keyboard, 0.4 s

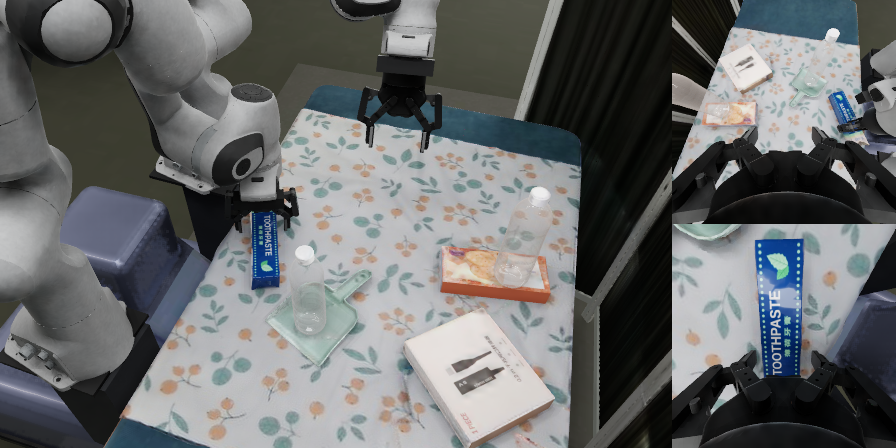R -148 876 794, -3 100 -1, -99 -3 -9, 85. L 110 660 795, -7 88 -47, -99 -1 15, 85. Camera 903, 0 74 68, 100 0 0

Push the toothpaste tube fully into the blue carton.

R> r26 s1
